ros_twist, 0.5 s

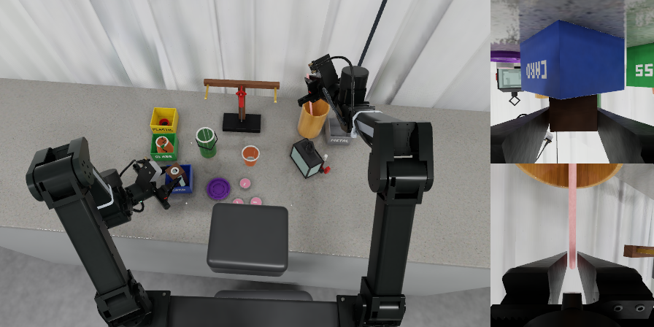R 623 -161 206, 80 45 -39, -51 85 -7, 12. L 369 235 73, 64 -71 -30, 75 66 2, 45. Camera -17 17 920, 45 1 -89, 2 -100 0

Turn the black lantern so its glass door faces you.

right_twist: {linear: {x: -0.093, y: -0.024, z: 0.022}, angular: {x: -0.11, y: 0.22, z: -0.02}}
right_gripper: {position: 0.031}
left_twist: {linear: {x: -0.050, y: 0.055, z: 0.055}, angular: {x: 0.03, y: 0.05, z: 0.08}}
left_gripper: {position: 0.056}
